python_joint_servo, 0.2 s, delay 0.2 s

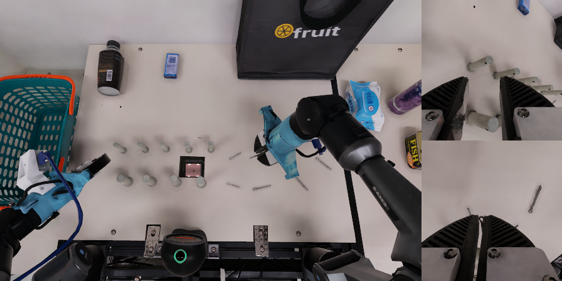R joints 17 91 -61 14 62 83, 259 -142 81, -2 22 -97, -94 -33 -6, 5. L joints 38 54 -15 -65 52 57, 231 254 95, 69 -35 -64, 15 -79 60, 32. Camera 107 -24 691, 29 1 -96, 1 -100 -1
right.servo_j([0.299, 1.585, -1.065, 0.246, 1.087, 1.455])
right.gripper.move(0.005)
left.servo_j([0.656, 0.947, -0.258, -1.126, 0.899, 0.994])
left.gripper.move(0.032)

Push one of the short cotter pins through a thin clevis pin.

right.servo_j([0.454, 1.679, -1.232, 0.256, 1.108, 1.461])
right.gripper.move(0.002)
left.gripper.move(0.033)
